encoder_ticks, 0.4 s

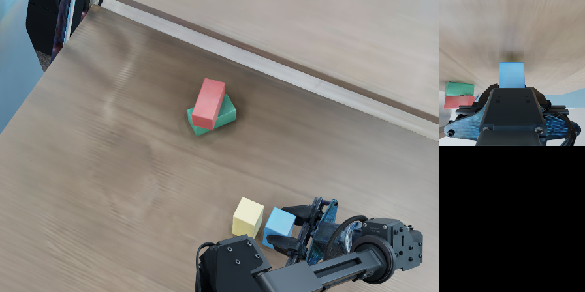R joints -33 37 3 42 89 39, 316 -80 52, -3 82 -58, -100 -2 1, 29. Camera 10 -139 851, 41 21 -89, 45 -90 0
1670,2470,2082,2523,3058,2497,29

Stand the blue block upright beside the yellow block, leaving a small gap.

1665,2482,2083,2523,3049,2492,0
